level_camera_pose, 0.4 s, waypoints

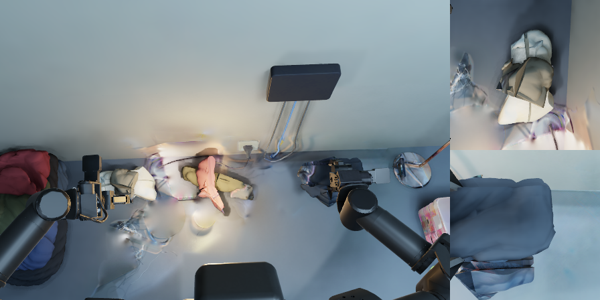R 375 1191 440, 2 91 41, 7 41 -91, 65. L -363 1128 327, -2 97 26, 100 0 9, 107. Camera 1328, 0 91 41, 100 0 0
R594798360502591541507541409065 L409782332498597526600500509107

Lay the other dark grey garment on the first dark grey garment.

R597803358503591541505541409025
